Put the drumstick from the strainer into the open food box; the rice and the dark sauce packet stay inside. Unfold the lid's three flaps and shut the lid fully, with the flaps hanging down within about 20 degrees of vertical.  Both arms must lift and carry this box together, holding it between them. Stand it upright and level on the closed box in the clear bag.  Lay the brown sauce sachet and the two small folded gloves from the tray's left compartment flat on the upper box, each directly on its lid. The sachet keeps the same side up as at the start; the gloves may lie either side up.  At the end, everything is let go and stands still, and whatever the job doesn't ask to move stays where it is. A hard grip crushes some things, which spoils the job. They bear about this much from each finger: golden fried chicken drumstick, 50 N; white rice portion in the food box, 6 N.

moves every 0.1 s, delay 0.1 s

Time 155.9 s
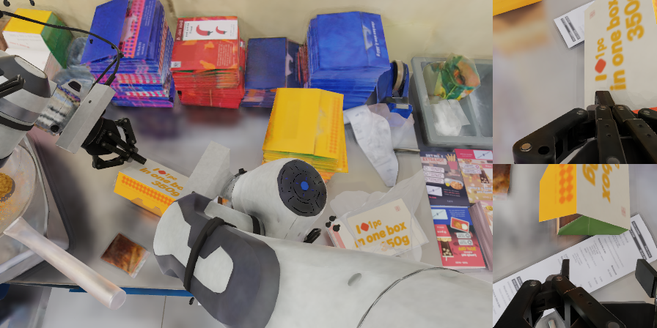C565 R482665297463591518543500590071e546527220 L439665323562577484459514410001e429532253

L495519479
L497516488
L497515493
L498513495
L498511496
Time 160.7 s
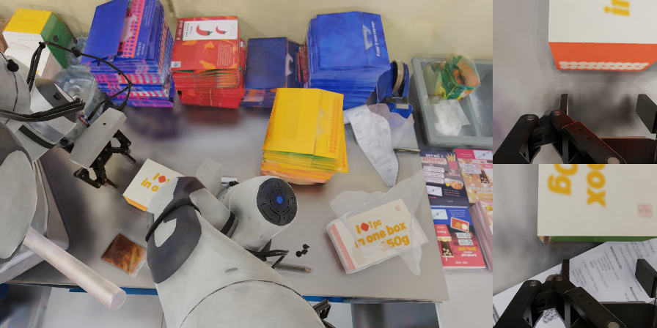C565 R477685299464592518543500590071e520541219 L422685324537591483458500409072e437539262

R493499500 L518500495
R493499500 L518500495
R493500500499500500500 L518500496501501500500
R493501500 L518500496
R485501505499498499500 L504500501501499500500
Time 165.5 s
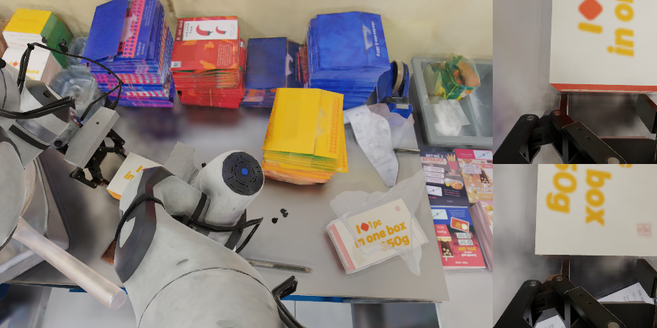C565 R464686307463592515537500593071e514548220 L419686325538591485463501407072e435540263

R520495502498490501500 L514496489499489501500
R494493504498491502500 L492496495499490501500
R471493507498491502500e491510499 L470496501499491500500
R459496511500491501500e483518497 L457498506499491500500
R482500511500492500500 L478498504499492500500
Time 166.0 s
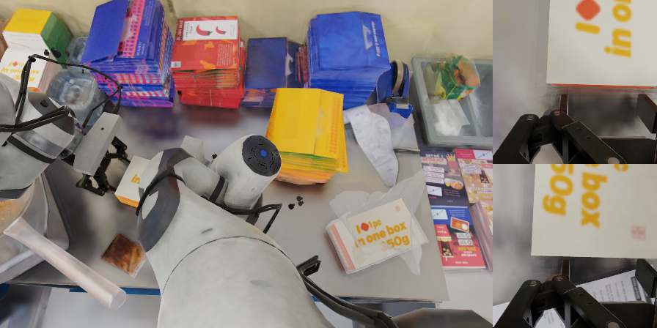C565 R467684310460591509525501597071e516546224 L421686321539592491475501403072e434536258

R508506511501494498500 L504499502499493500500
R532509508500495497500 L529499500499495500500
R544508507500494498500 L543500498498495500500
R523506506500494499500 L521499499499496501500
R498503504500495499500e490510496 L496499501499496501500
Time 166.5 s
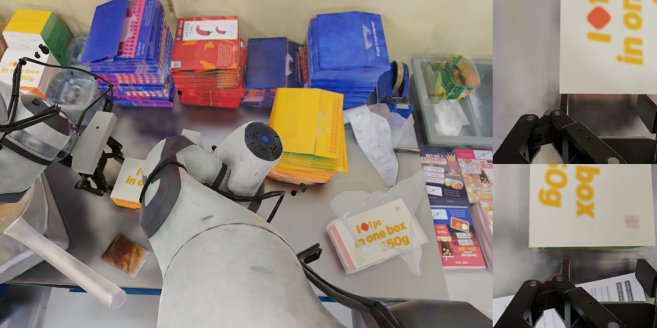C565 R470684314460591507518500598071e515548225 L422686321540591494483501402072e432536258

R473501504500496500500e483516492 L471498503499496500500
R459501505501496499500 L458498505499496500500
R482505506501498497500 L478498505
R508508506501499496500 L504499505
R531510504501500496500 L529500504498502500500
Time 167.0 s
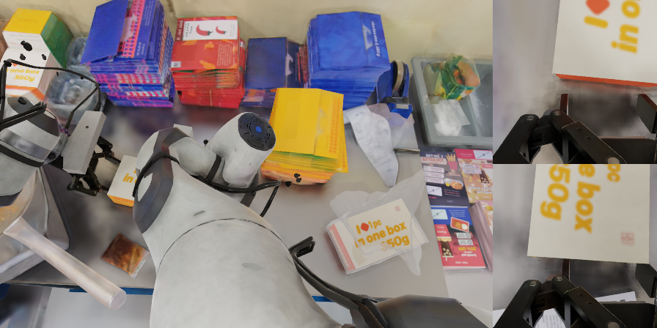C565 R464683315458590505514501599071e514549226 L416685322540592497488502401072e431535258

R543507503 L543500503498502500500
R522504501 L521500505
R496502500 L495499506
R471499500e485515490 L471499506
R459500502e480521489 L457499508
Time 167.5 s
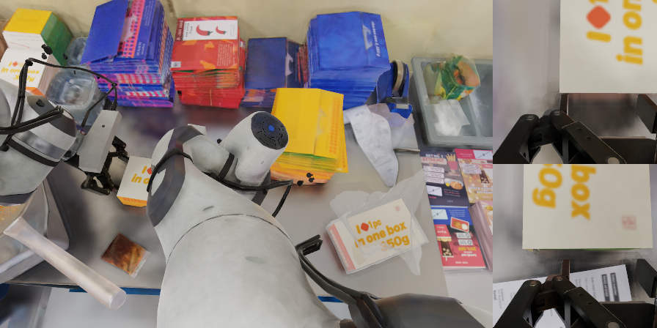C565 R472685317461592506515500599071e514550226 L424685322540591495486501401072e432535257

R480503503 L476500507
R504507503 L499501504497502500500
R515508503 L511503502496503501500
R523506503 L521504501496504501500
R525504500 L523503501496503501500
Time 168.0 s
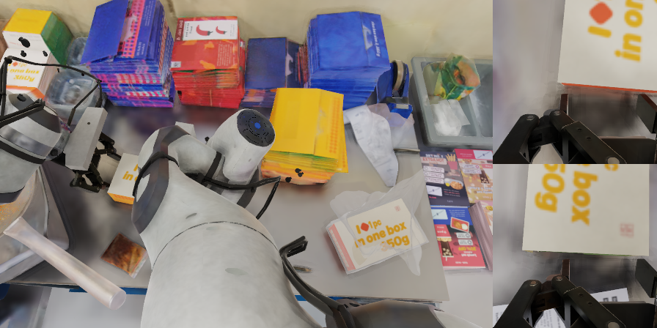C565 R466684317459591505515501599071e512552225 L418685324541591498488503401072e430535258

R526503498 L523503501497502501500
R523502496 L519502500497501502500
R516500495 L509502501497500502500
R510499495 L501501501
R507497495 L495501501
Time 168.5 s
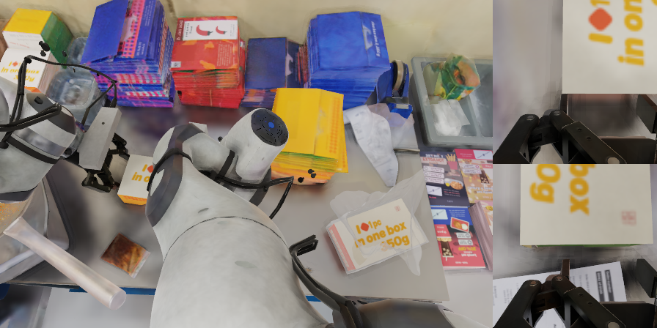C565 R473686318462592506515500599071e512551226 L424685324541591496486502401072e432535258

R505497494 L492501501
R506497494 L489501501
R506496494 L486501502
R505496494 L486501502
R504496494500499503500 L488501502
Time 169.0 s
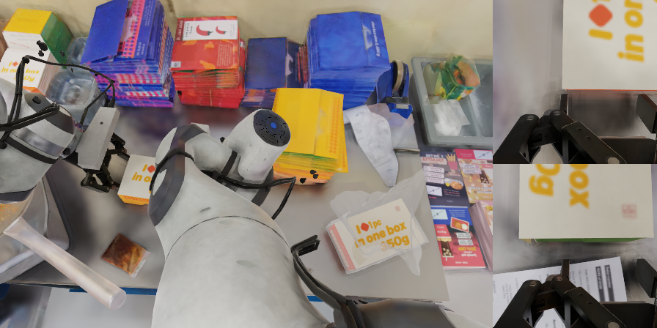C565 R474686318462592506515500599071e512551226 L423685324541591497487502401072e431535258

R503496494500499503500 L491501502
R503495494499499503500e500498493 L493501502
R502495495e500498493 L493501502498502501500
R501496496 L494502501
R499498497 L496502501
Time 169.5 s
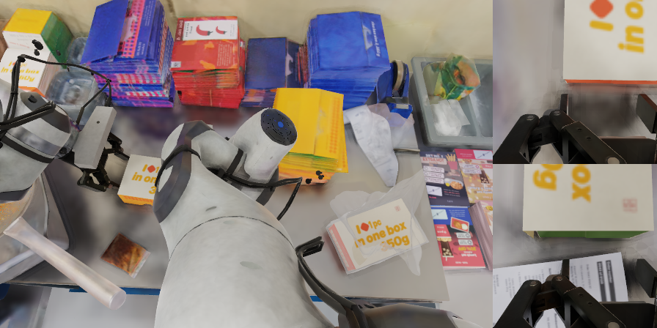C565 R475685317460592505514501599071e512551225 L421685324540591497487502401072e431535258

R499500497 L498503500
L499504500
L500503500
R501500502 L501502500
R500500502
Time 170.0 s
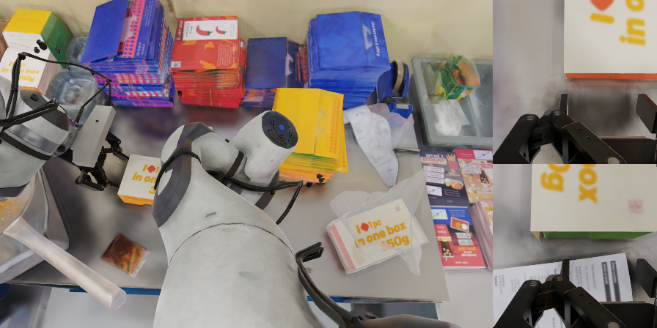C565 R475685316460591505513501599071e512551224 L420685325540591495486500401072e431536259

hold
L502498500
L502498499
L502498499
L502498499
L502499499
L501499499
L501499499
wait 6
R499497496501500503483 L502498498
R498494491501500507483 L504498496
R498491486502500510466 L505498494
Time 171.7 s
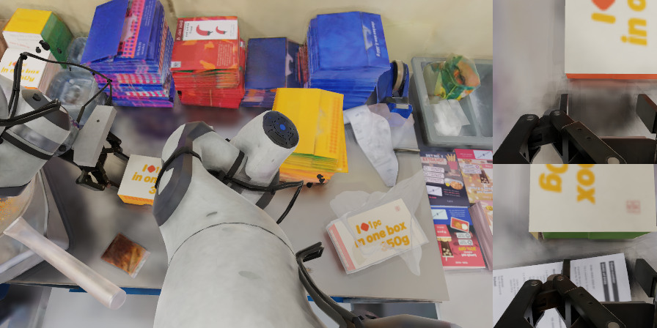C565 R475685317459591505514501599062e512550224 L420685325540591494486500401072e432537260

R500489481501500511482 L506499493
R501487477501500512466 L506499493
R500485476500500512482 L505499494
R500484474500500512466 L505499494
R500484474500500512482 L504499494
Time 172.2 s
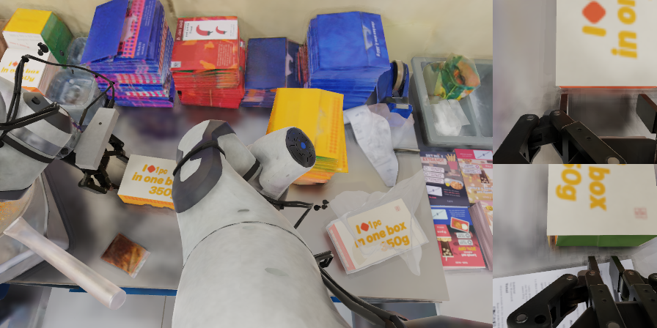C565 R473682313447584509515499599017e516547224 L423685322541591494486499401072e432536258

R497488478500499509484 L503500496
R494492483499499506500 L501500498
R491495488499499503500
R490498492
R489499494
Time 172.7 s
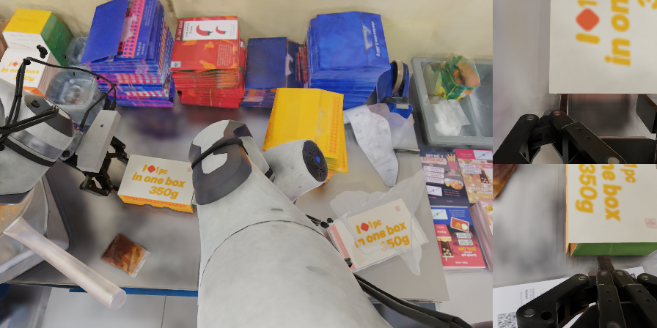C565 R471679309440579509515500599000e520543223 L424685321541591494486500401072e431535257

R487499496
R486499499
R486500500
R489498500e494504493
R491495501e496502492
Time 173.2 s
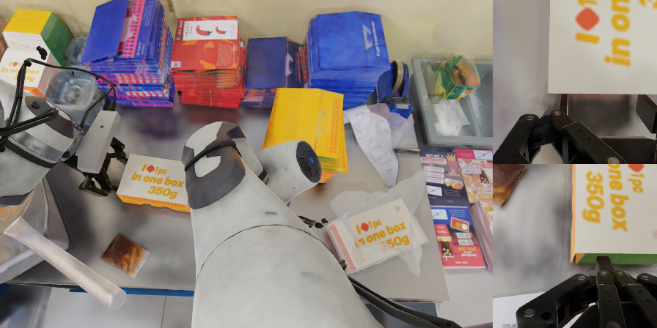C565 R468678308439579508513500599000e520543223 L423685321540592495486500401072e431535257

R491492501 L502500500
R492489501 L503500500
R492488500 L503500500
R492486499 L503500499
R492482499 L503500499
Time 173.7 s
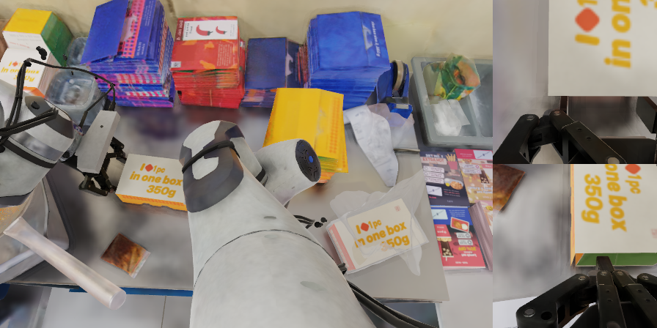C565 R467676309439579509514499599000e520542222 L423685321539592495486500401072e431535256

R492477499 L503500499
R492475507 L503500499
R493475514 L504500499
R494474520497500500500 L504500499
R495474523496500500500 L504500499
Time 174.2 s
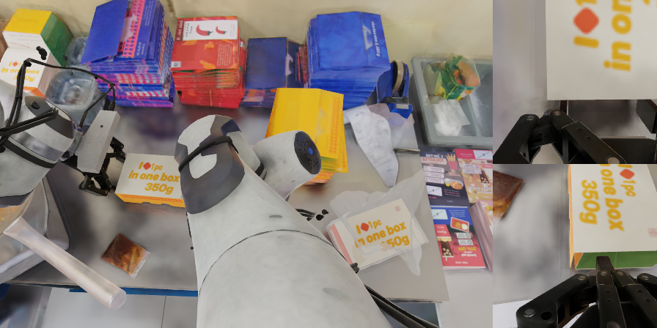C565 R467672311439579509515499599000e522541221 L423685321539592495487500401072e431534256

R495475524494500500500 L495491500
R495476525492499501500 L487482500
R496479526491499501500 L479474501
R498482527490499501500e494509516 L473466502
R501489526490499500500e490512517 L468463502
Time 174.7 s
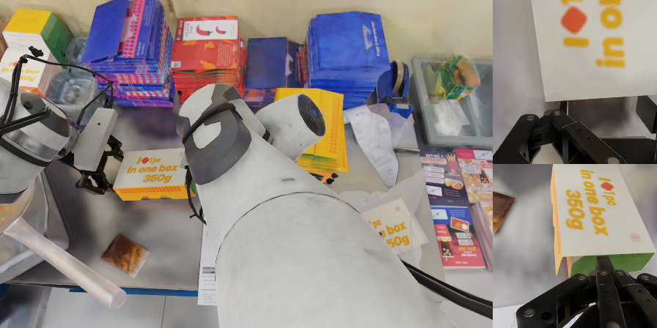C565 R466663319437578505515506599000e524540225 L421682322539592494486500401072e430533255

R503496524490499498500 L466465502
R504505518492499495500 L471474502
R504511516494499494500 L473478502
R503514514495499493500 L475482502
R502514513496498493500 L476484502
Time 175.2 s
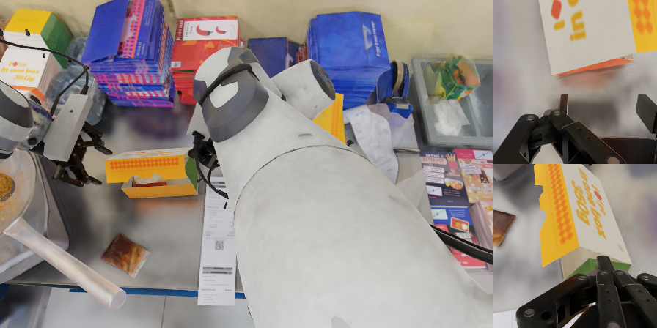C565 R467658326433574498515515598000e524541230 L415672322541591496486502401072e424529248

R502513512496498494500 L476485503
R502513510496498494500 L478487503
R503513510496499494500 L481490503
R503512511496499494500 L483493503
R503512512495499495500 L485495502
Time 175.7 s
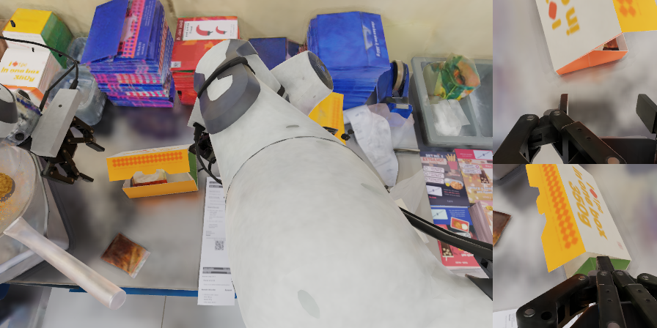C565 R467659329434575497514517597000e522544232 L412668323541591496486502401072e422528246

R503512512495499495500 L485496502
R504512510496498495500 L485496502
R504512507497498494500 L485496502
R504512504497498494500 L486497502
R504512503497499494500 L490498502
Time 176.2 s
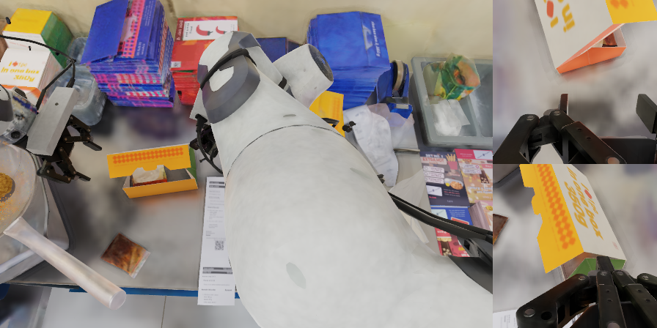C565 R467660332433574495514519597000e521546235 L410667323541591495486501401072e422528246

R504511502497499494500 L495501501
R504511502497499494500 L498503501
R503510503498499495500 L500504500
R502507503499499497500 L500504500
R501504502 L500504500
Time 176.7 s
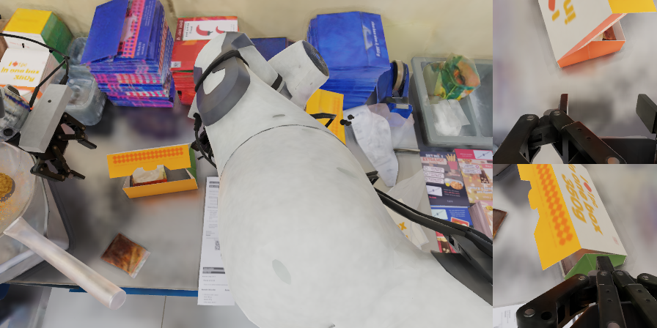C565 R468662332436577493514521597000e520547236 L408666323541591495487501401072e421528246

L501503501
L501502501
R500497499 L502500501
R500497499 L502500501
R500497499 L503499501
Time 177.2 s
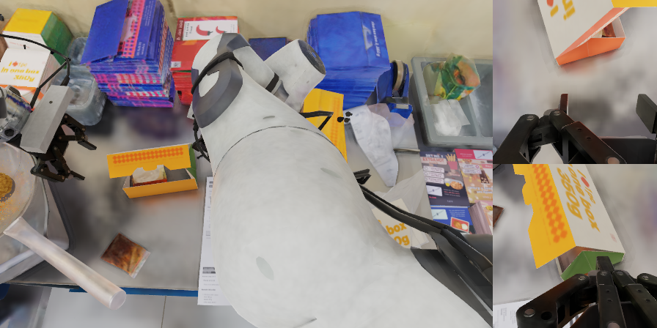C565 R468663333437578492514521597000e518549236 L407667323540592494486500401072e422529247

R500497499 L502499501
R500497499
R500497499
R500497499
R500497498
R500497498
R500497498
R500497498
R500497498
R501498498
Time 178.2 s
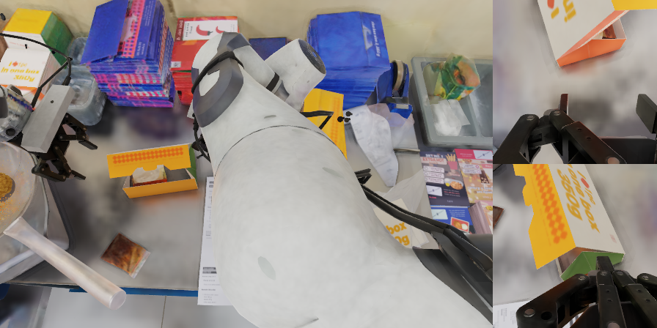C565 R468663333437577492514521597000e518549236 L408667323540592494486500401072e422529247

R501500498
R502501498
R502501498
R502501498
hold
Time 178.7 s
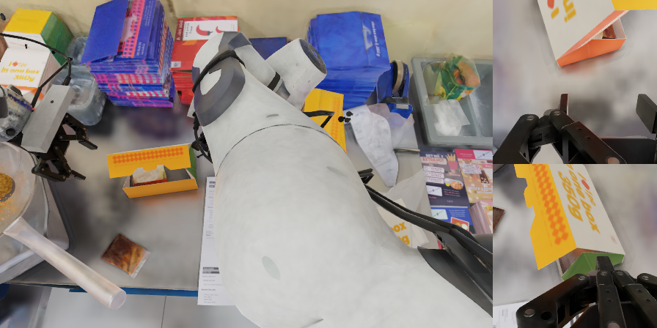C565 R468662333437577492514521597000e519548236 L408667323540592494486500401072e422529247

hold
hold
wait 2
R509489502 L498496501504506502500
R519478503 L495492502508513504500
R520477498504493498500 L492489502511520506500
